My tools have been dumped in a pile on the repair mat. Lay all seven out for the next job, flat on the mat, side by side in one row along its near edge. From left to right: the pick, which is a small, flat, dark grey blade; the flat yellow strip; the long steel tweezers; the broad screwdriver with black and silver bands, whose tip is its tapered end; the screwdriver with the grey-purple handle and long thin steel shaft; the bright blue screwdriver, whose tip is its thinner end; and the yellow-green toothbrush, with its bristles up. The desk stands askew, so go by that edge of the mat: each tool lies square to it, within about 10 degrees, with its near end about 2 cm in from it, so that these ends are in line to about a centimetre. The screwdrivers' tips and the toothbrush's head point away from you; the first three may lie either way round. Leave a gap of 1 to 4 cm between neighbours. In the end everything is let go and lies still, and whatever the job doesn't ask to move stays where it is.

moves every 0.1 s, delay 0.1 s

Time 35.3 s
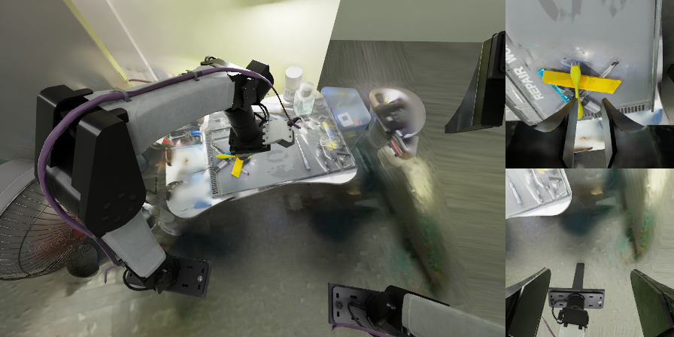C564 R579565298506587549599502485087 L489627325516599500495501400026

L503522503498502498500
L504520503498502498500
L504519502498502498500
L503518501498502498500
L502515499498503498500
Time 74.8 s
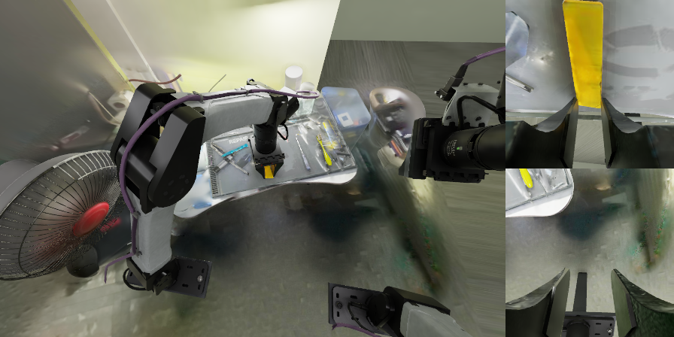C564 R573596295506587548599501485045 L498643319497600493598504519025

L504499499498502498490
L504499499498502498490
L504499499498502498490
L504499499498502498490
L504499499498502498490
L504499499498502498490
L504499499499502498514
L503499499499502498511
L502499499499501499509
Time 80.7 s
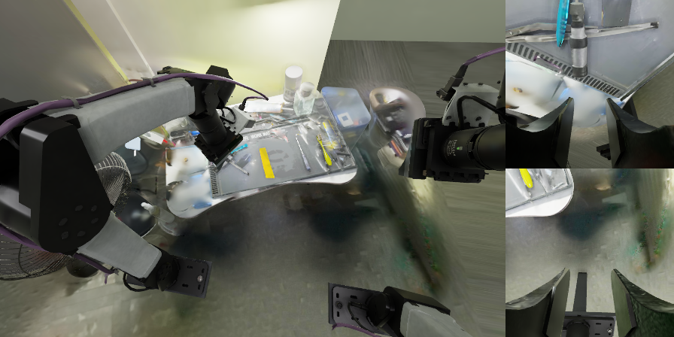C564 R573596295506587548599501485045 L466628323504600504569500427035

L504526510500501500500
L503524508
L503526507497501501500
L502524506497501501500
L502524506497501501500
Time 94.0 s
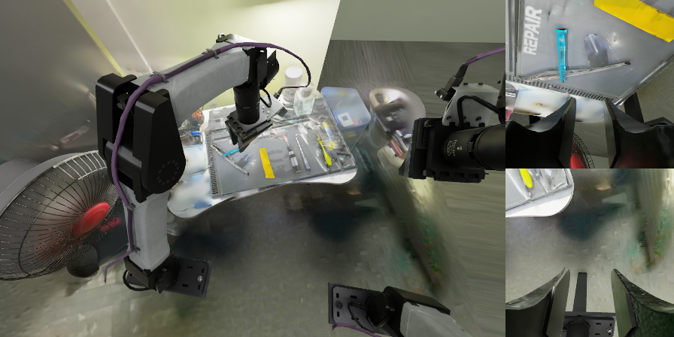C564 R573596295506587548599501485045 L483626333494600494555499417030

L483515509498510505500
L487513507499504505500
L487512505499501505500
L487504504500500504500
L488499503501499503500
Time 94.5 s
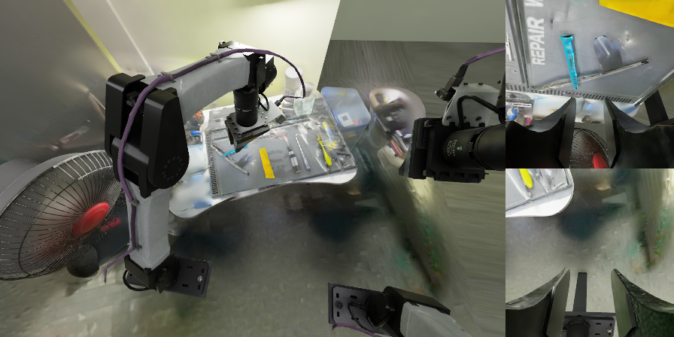C564 R573596295506587548599501485045 L481630334491599493545498411030

L488499502501499503500
L487499502500499503500
L487499502500499504500
L487499501500499504500
L487499501500498504500
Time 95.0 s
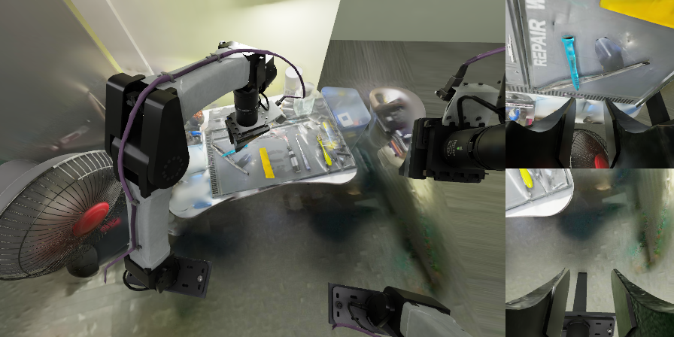C564 R573596295506587548599501485045 L481630335491599494544498410030

L487499501500498504500
L487499501500498504500
L487499501500498504500
L487499501500498504500
L489499500500499503500
L492499499
L495499497
L497499496
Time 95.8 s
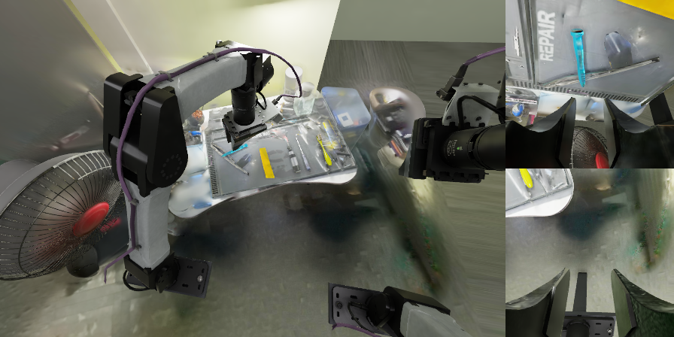C564 R573596295506587548599501485045 L478630336489599495545501411030

L497499496
L497500496
L497500496
L497500496
L497500496
L497500496
L498499497
L499498498
L499497499
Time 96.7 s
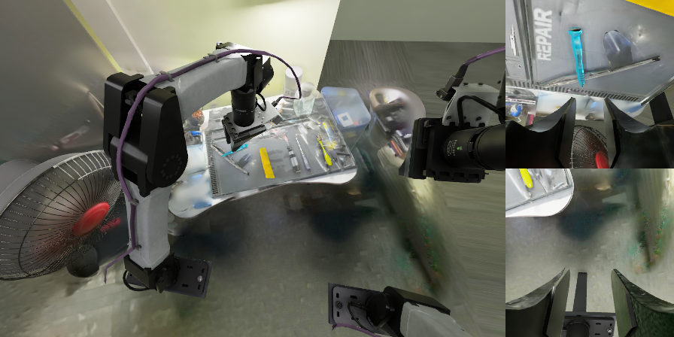C564 R573596295506587548599501485045 L478631335488599494545500411030

L499497499
L501508502499499502500
L502517505498498503500
L503524507498497504500
L504519508499497503500
L506514509501497502500
L508509512503497500500
L509510512503497500500
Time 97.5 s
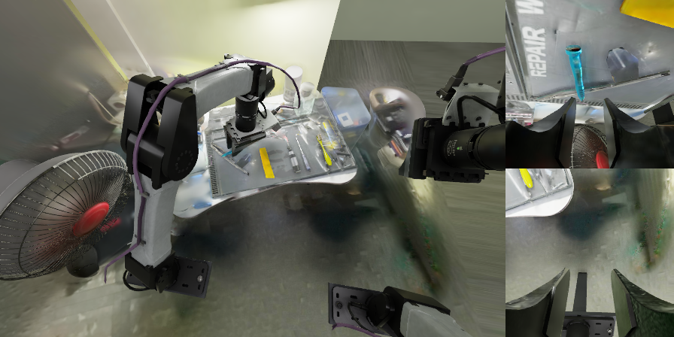C564 R573596295506587548599501485045 L477638335483598489545498411030

L508512510502497500500
L507510509502497500500
L508509509503498500500
L508508510503498499500
L508509510503498499500
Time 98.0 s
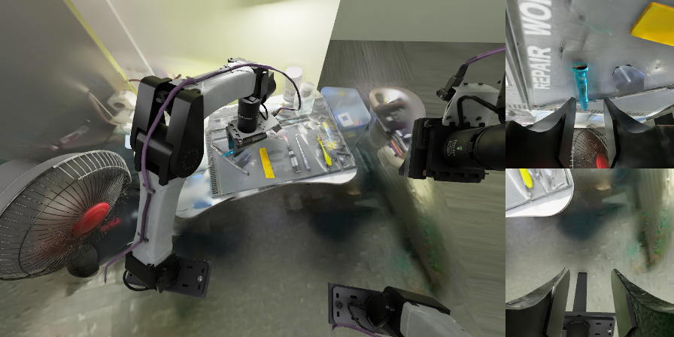C564 R573596295506587548599501485045 L477642337482598488546498411030

L508509509503498499500
L508507508503498499500
L507505507503498499500
L507503507503498499500
L507503506502498499500
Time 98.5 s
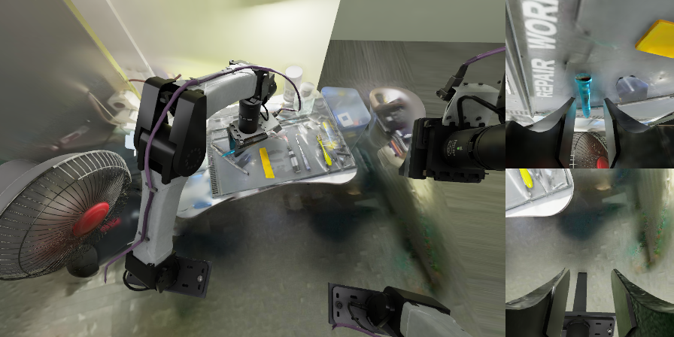C564 R573596295506587548599501485045 L478643338482598489546499411030

L507503506502498499500
L507503506502498499500
L506502505502498499500
L506502505502498499500
L506502505502498499500
L506502505502498499500
L506502505502498499500
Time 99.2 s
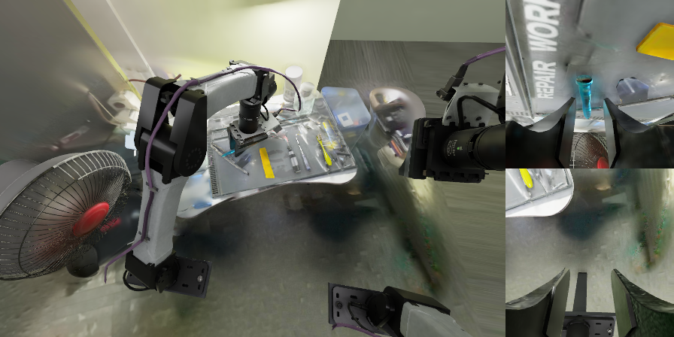C564 R573596295506587548599501485045 L478644338482598489546499411030

L506502504
L505501503
L504501501
L503500501
L502500500
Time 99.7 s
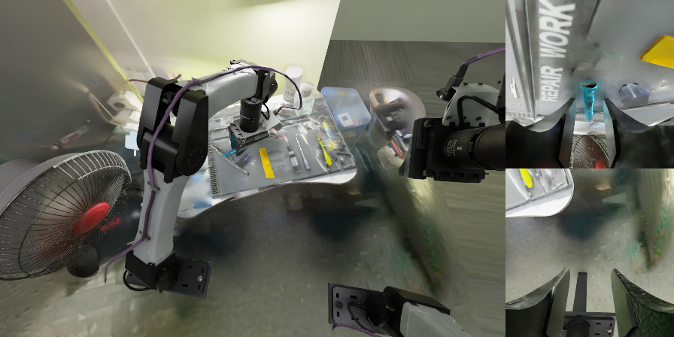C564 R573596295506587548599501485045 L479644339483598490548500412030

L502500500
L502500499
L502500499
L502500499
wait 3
L501500500500501500471
L501500500500500500470
L500500500500500500487
L500500500500500500491
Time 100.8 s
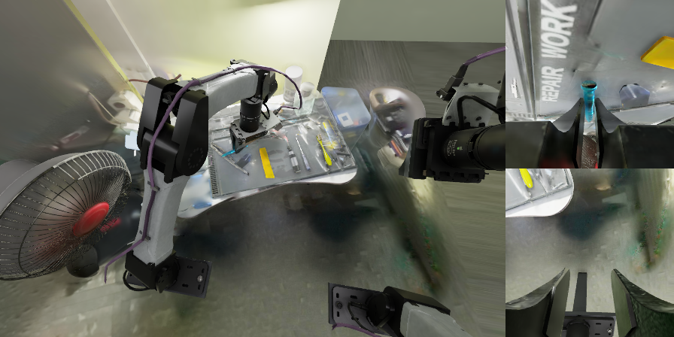C564 R573596295506587548599501485045 L479644339483598490548500412011

L500500500500500500491
L500500500500500500491
L501493501501500499491
L501486501503500498491
L502474502505500497491
L502463503507500496491
L510454501508508494491
L519446498509516492491
L530450494508528492491
L539459488505538492491
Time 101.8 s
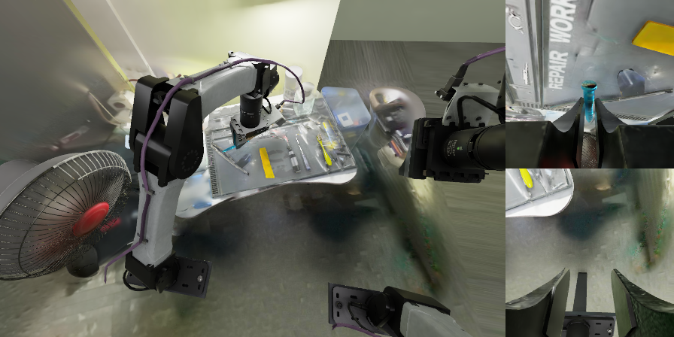C564 R573596295506587548599501485045 L482637340486599497543503410011

L545471485502545494491
L546478486501549494491
L546480488502551494491
L548479490503551493491
L550478492504552493491
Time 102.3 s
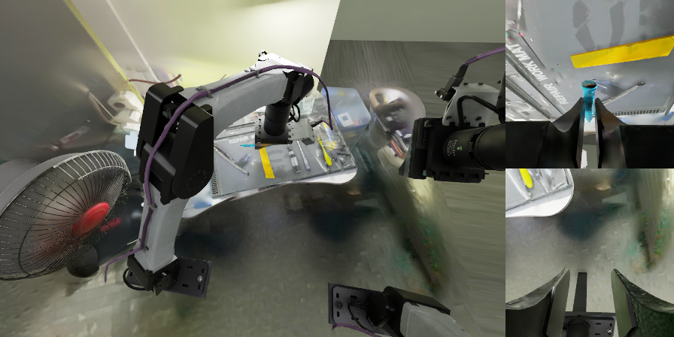C564 R573596295506587548599501485045 L499632332490599503490502401011

L552476492505552492491
L554475493506553492491
L555474494506553492491
L556474494507553492491
L557476493507553493491
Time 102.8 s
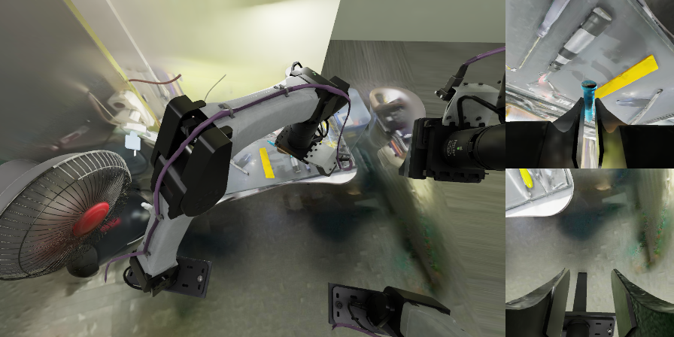C564 R573596295506587548599501485045 L516631325497600508433504426011

L552483494507548494491
L548489495506544495491
L539502498505534495491
L532512501504525496491
L525525503502516497491
